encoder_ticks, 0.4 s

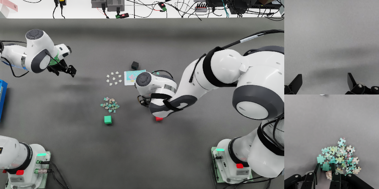R joints 49 26 6 -129 -21 145 57, 299 -124 17, 6 -19 -98, 29 -94 20, 26. L joints -2 10 -12 -142 5 152 -11, 459 395 82, 0 0 -100, -14 -99 0, 89. Camera -80 -29 1024, 40 -3 -92, -3 -100 2
2601,2342,2119,584,1809,3693,2697,26,2021,2163,1907,433,2102,3777,1918,89

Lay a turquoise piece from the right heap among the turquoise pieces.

2600,2333,2123,583,1811,3686,2690,19,2021,2163,1907,433,2102,3777,1918,89
